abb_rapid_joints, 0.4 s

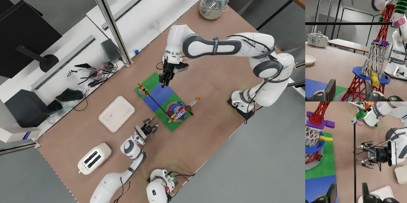R joints 7 38 36 -64 24 98 -146, 519 0 382, -41 59 -70, 14 80 59, 39. L joints 69 70 -72 -147 -54 151 138, 379 196 172, -1 -100 2, -97 2 25, 44. Camera 409 205 1181, 10 -9 -99, -68 -74 0
T_ROB_R: MoveAbsJ [6.7,37.9,36.5,-64.5,24.0,98.4,-145.5], vmax, fine, tool0;
T_ROB_R: g_MoveTo 39.2;
T_ROB_L: MoveAbsJ [68.6,70.0,-72.3,-147.1,-54.3,150.6,138.3], vmax, fine, tool0;
T_ROB_L: g_MoveTo 43.9;

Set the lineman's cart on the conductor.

T_ROB_R: g_MoveTo 39.4;
T_ROB_L: MoveAbsJ [68.3,69.5,-72.2,-146.9,-54.5,150.4,138.6], vmax, fine, tool0;
T_ROB_L: g_MoveTo 44.1;
